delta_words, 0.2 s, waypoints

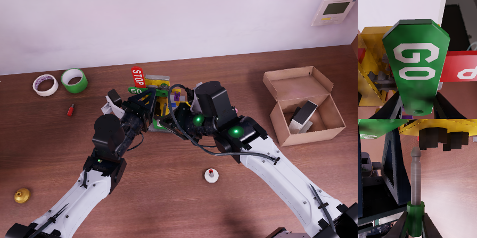R -50 647 332, -79 52 32, 53 85 -8, 13. L -86 632 409, 48 3 87, 3 -100 2, 28. Camera 919, -2 88 47, 100 2 0

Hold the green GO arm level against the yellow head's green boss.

R left 4 up 16 away 8 tipaway 1 ccw 1 tipleft 2 close 13 L left 1 down 2 near 2 tipaway 0 close 28
